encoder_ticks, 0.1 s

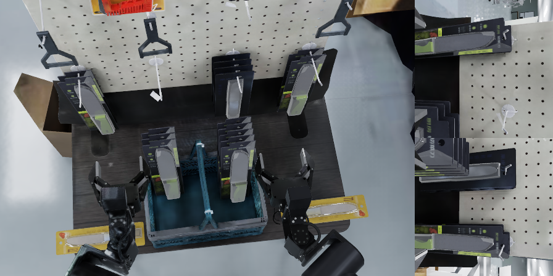R joints 4 -27 31 -112 -23 7 -37, 502 -150 298, 99 1 -10, 1 -100 2, 90. L joints 7 27 -18 -117 29 19 30, 517 215 309, 98 2 -20, 2 -100 1, 91. Camera 137 57 1412, 35 -4 -94, -10 -99 0
2095,1736,2402,778,1781,2130,1631,90,2127,2357,1846,714,2373,2266,2385,91

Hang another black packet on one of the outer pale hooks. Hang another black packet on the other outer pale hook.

2098,1761,2430,778,1800,2138,1613,91,2122,2333,1813,701,2359,2295,2417,91
